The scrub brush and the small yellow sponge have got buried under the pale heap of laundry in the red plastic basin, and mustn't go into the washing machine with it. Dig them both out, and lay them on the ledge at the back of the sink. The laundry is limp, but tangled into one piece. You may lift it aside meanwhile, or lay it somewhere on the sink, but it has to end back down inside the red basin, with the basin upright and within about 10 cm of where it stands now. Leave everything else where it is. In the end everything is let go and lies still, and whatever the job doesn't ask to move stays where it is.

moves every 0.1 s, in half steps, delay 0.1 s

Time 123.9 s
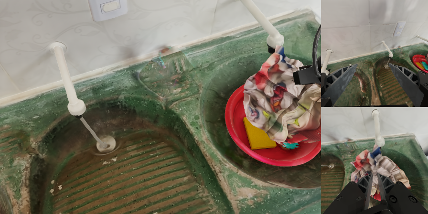C560 R575633349480584550596506529009e636580254 L419598285494558581600498509083e424582158

hold
hold
hold
hold
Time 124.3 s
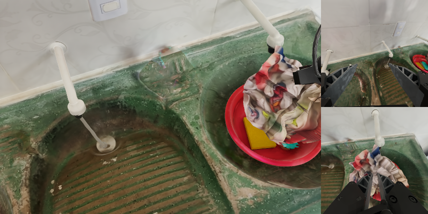C560 R575633349480584550596506529009e636580254 L419598285494558581600498509083e424582158

hold
hold
hold
hold
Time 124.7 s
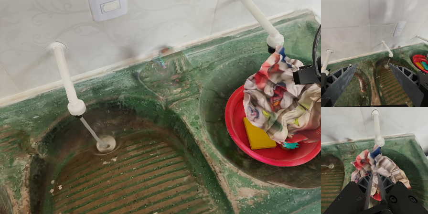C560 R575633349480584550596506529009e636580254 L419598285494558581600498509083e424582158

hold
hold
hold
hold
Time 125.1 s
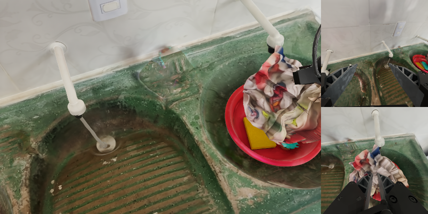C560 R575633349480584550596506529009e636580254 L419598285494558581600498509083e424582158

hold
hold
hold
hold
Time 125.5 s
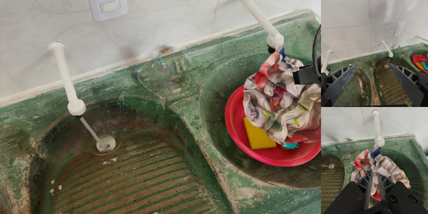C560 R575633349480584550596506529009e636580254 L419598285494558581600498509083e424582158

hold
hold
hold
hold
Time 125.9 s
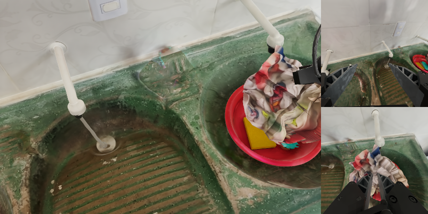C560 R575633349480584550596506529009e636580254 L419598285494558581600498509083e424582158

hold
hold
hold
hold
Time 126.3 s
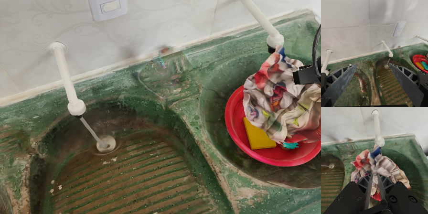C560 R575633349480584550596506529009e636580254 L419598285494558581600498509083e424582158

hold
hold
hold
hold
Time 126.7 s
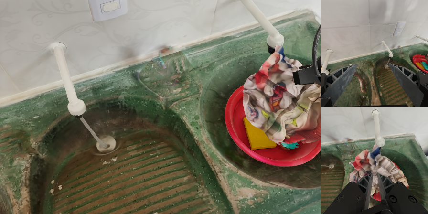C560 R575633349480584550596506529009e636580254 L419598285494558581600498509083e424582158

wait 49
R478500489498494502492
R454502479497490505492
R428502467497486505492
R417502463497486505492
R410504460497484507492
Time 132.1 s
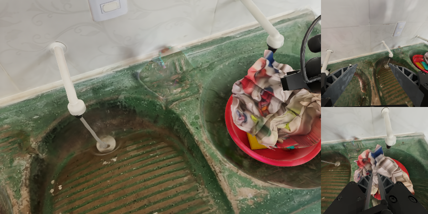C560 R562633343473584547593510535009e635581258 L419598285494558581600498509083e424582158

R412506459497482507491
R412506459495482507492
R412504459495484507491
R412504459497484507491
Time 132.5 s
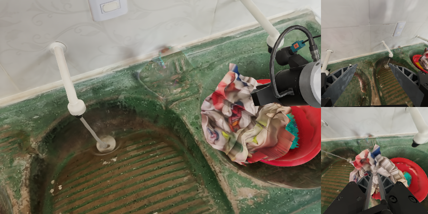C560 R545634336464584541588516545009e633583266 L419598285494558581600498509083e424582158

R410504458497482505491
R410506458497482505491
R408506458497482507491
R410512456495484505491
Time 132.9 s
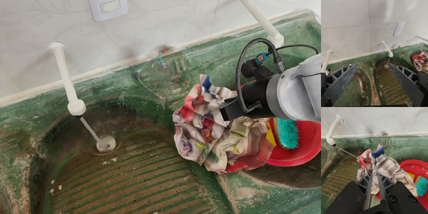C560 R528635328457583536582520554009e628586277 L419598285494558581600498509083e424582158

R412518455494484503491
R411526453496484501491
R412532455496486499491
R414538455495486497491
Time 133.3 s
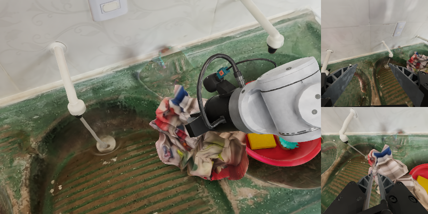C560 R511639321454583531577521560009e618592291 L419598285494558581600498509083e424582158

R416542457495488495491
R418550456495488493491
R418550458497488492491e408546555
R422556456496490490491e404544548
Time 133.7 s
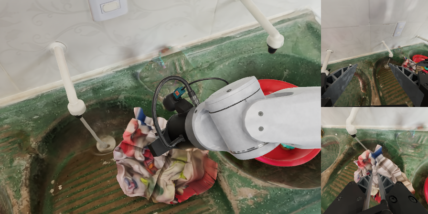C560 R495647316455585528575518564009e602598304 L419598285494558581600498509083e424582158

R423560452494490491492
R428564455494490489492
R431568464494490489492
R445572470492490487492
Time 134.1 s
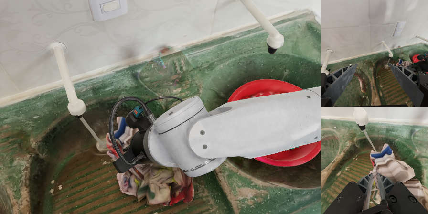C560 R479656312458587527573515567009e585605311 L419598285494558581600498509083e424582158

R459574474492492485491e433506513
R474576488494494485491e445500509
R472562502496496488491
R475560510496496488491
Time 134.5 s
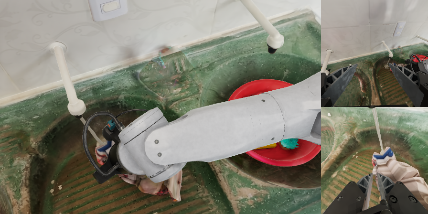C560 R471667312463590522572512569009e572606313 L419598285494558581600498509083e424582158

R483570511495496485491
R491576509494498485491
R500500500500500500491
R500500500500500500491
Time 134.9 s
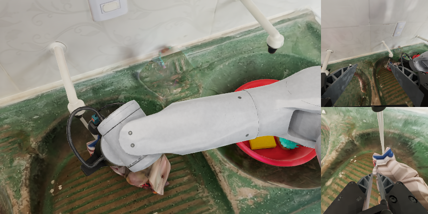C560 R466669316465591523572509569009e566607313 L419598285494558581600498509083e424582158

R502506498
R501508496
R503508493
R503508493
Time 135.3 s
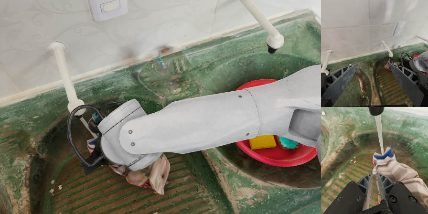C560 R466668317466591523572509569009e566606313 L419598285494558581600498509083e424582158

R503508493
R503508493
R503508493
R503508493
R505506495499498496526
R510504496503498493526
R512502500505498493519
R512506498503500493500
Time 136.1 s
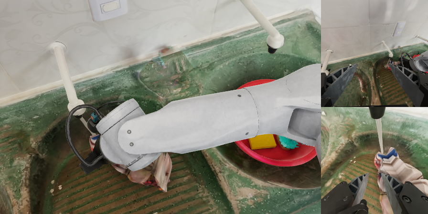C560 R467667317467591525572507570033e566605314 L419598285494558581600498509083e424582158

R512506500501500494500
R512506500501500494500e495478505
R514506502503500491500e495474507
R512504502505498493500
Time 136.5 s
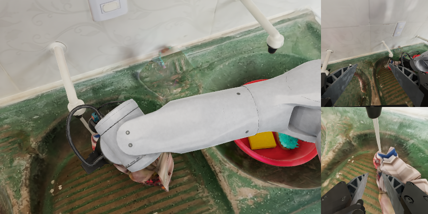C560 R468667318470592527572503569034e565603314 L419598285494558581600498509083e424582158

R511506502503500495500
R512506502503500493500
R515506504503500493500e497480505
R512508500e497478505
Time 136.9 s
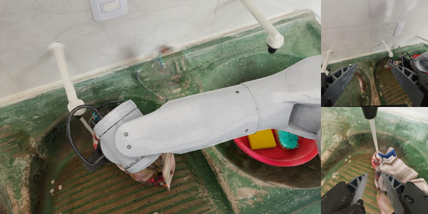C560 R470667319472592529573500569034e565601315 L419598285494558581600498509083e424582158

R512508502501500494500
R513508504501502494500
R515508504501502494500
R512508502
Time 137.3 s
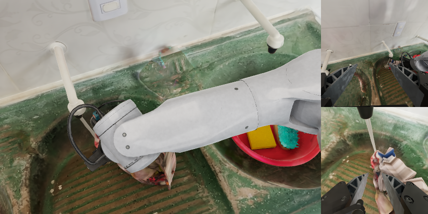C560 R471667320475592531573498568034e564598315 L419598285494558581600498509083e424582158

R512510502501500496500e496480503
R515510504503500493500e496476503
R517508505503500493500
R512510500
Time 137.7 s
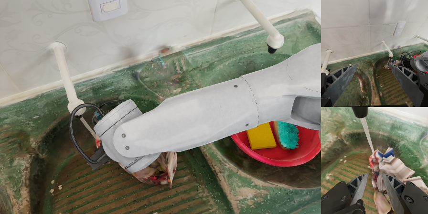C560 R472667321476592532574495567034e564595316 L419598285494558581600498509083e424582158

R514510500501502494500
R517510503501502494500e494482503
R516512501501502494500e494478503
R514510502501500494500
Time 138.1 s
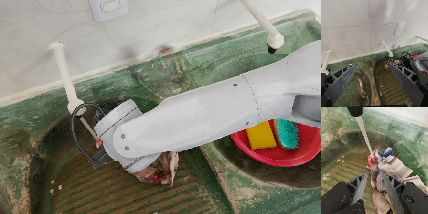C560 R474667322478591534575493566034e563593316 L419598285494558581600498509083e424582158

R514510500501500494500
R514510502501500494500
R516512501501502494500
R514512500501502494500e494482501
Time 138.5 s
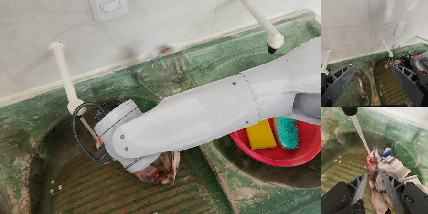C560 R475667324480591536575491565034e563591316 L419598285494558581600498509083e424582158

R512512496e494482501
R510510496
R507510495
R507510493
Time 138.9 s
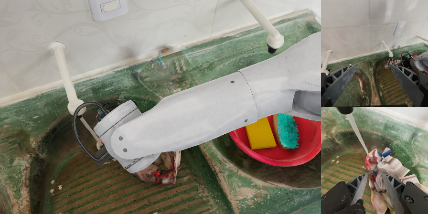C560 R475668324482591537576489564034e562589316 L419598285494558581600498509083e424582158

R507510493
R507510495
R507510495
R507508495
R507508495
R507508495
R509486491
R510462486
R522440488499500504507
R533430493500500510506e557450499
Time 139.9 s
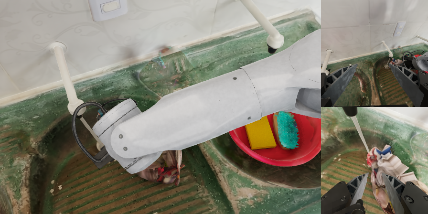C560 R477662321482592535575491565037e568586316 L419598285494558581600498509083e424582158

R570434497499506520522e614456488
R599438498501508530520
R625456508498514527523
R634466517497518521514
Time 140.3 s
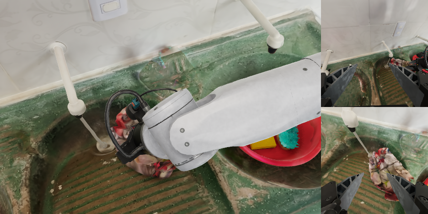C560 R494650319467588535578505562064e590581310 L419598285494558581600498509083e424582158

R637484531498524512507
R638500539497528505500
R635508543496528501500
R631510548498530500500
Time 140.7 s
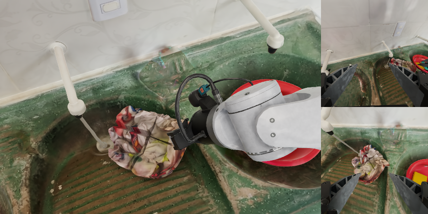C560 R520648325468587538586510550071e617584292 L419598285494558581600498509083e424582158

R631512546498530498500
R633514544496528499500
R631516544496530499500
R633520544496530499500
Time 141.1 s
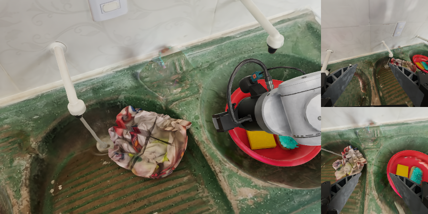C560 R545651335476588542594510532071e630587274 L419598285494558581600498509083e424582158

R628534538495528497500
R627548534493528495500
R618566526491524493500
R613578522491524493500
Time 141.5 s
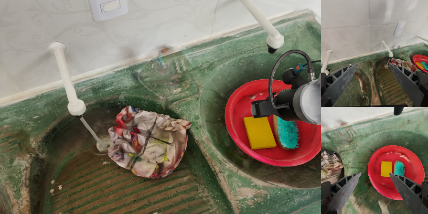C560 R569659343486589543599508515071e634588263 L419598285494558581600498509083e424582158

R599594512489522494500
R588604508489518492500
R571610503486514490500
R559612499486512490500
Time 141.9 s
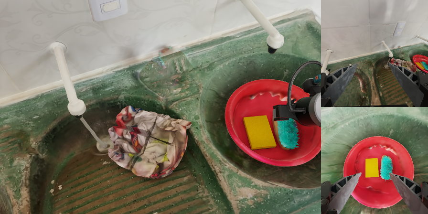C560 R587678346496593538600504501071e634588264 L419598285494558581600498509083e424582158

R542590495491506491500
R531568493491504493500
R515534495495502497500
R506512497
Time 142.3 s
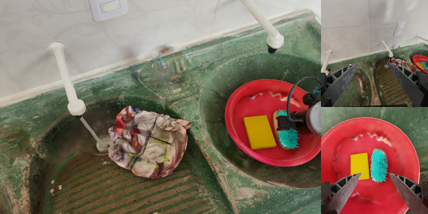C560 R593692345501594533600500496071e632588270 L419598285494558581600498509083e424582158

hold
R500504498
R500504498
hold
hold
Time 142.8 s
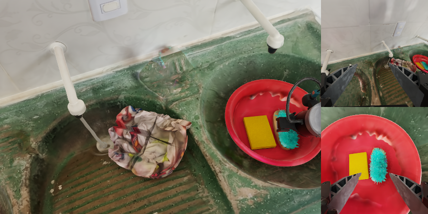C560 R593692345501594533600500497071e631589272 L419598285494558581600498509083e424582158

hold
R508520513498500500500
R516538524496498501500
R521546527
R519548527495498497500
R511530517
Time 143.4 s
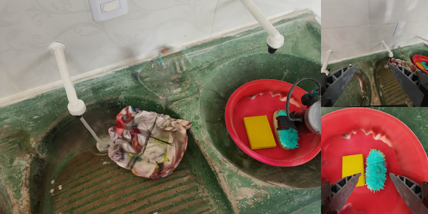C560 R597701351500595531600500498071e629589277 L419598285494558581600498509083e424582158

R501510506
hold
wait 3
R504504499
R504508501
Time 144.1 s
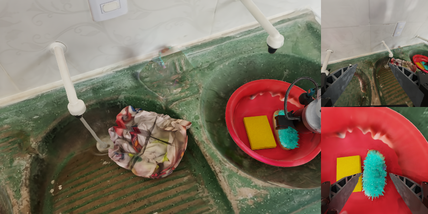C560 R597702351501595530600500498071e627590281 L419598285494558581600498509083e424582158

R504510501
R506510501
R504506501
R502508502
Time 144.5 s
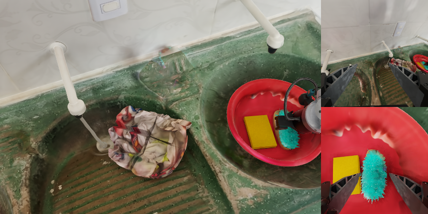C560 R597704352501595530600500498071e626590282 L419598285494558581600498509083e424582158

R502510502
R502512502
R500510502
R500510502
